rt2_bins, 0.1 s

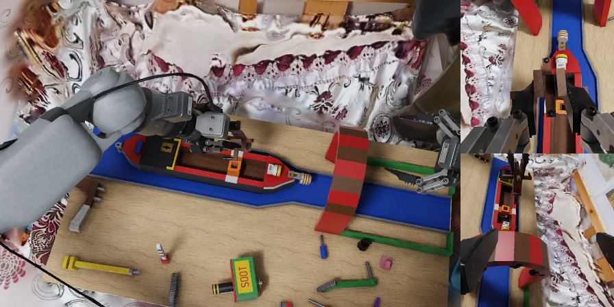R 491 -205 472, 46 73 -50, 87 -24 44, 89. L 552 57 342, 16 -63 -76, -96 6 -26, 23. Camera 106 59 1290, 40 1 -92, 3 -100 0

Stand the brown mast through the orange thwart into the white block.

0 128 129 129 128 128 129 29 129 128 123 133 136 124 255
